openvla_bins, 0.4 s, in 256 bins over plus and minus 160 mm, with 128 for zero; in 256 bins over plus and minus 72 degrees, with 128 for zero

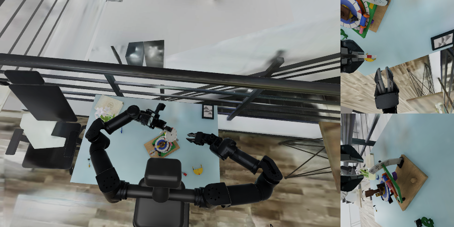R 136 173 1172, -73 1 68, -36 84 -40, 24. L -5 114 1118, 66 44 61, 63 11 -77, 6. Camera 1427, 2 -37 -93

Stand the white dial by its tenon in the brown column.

98 124 104 133 107 122 59 86 157 99 169 109 170 0
